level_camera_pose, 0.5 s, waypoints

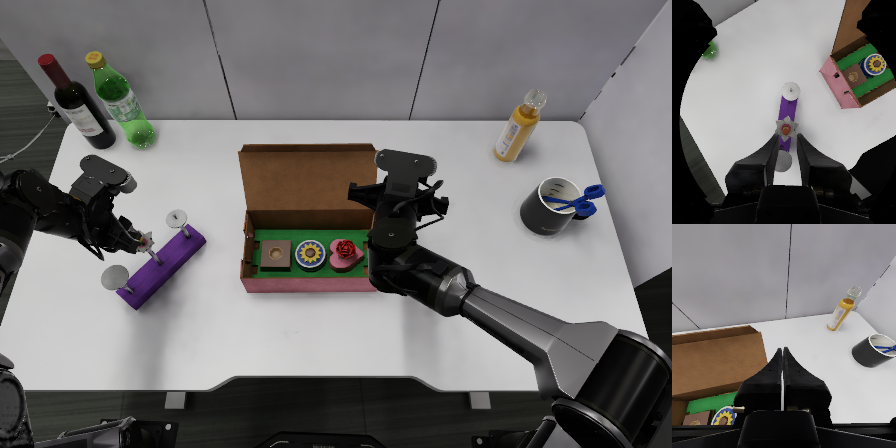R 103 618 399, 15 50 85, 98 1 -18, 0. L -337 673 324, 16 95 25, 87 -1 -50, 24. Camera 853, 0 89 45, 100 0 0
R526654350515550585598501482000 L416668331516595525587499450024

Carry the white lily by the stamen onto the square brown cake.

L416667333517594529587500450025
